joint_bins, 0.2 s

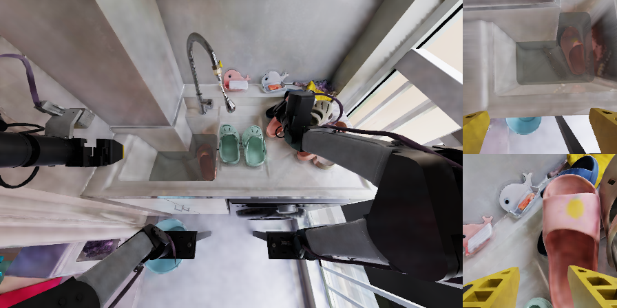R joints 7 95 54 15 17 40, 479 -226 167, 88 -20 -42, -40 -79 -47, 43. L joints 41 71 77 -74 19 37, 232 357 249, 49 -1 -87, -1 -100 1, 94. Camera 53 -1 556, 49 0 -87, 0 -100 0

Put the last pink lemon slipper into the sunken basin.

126 150 147 129 128 127 119 128 128 128 128 128 128 254
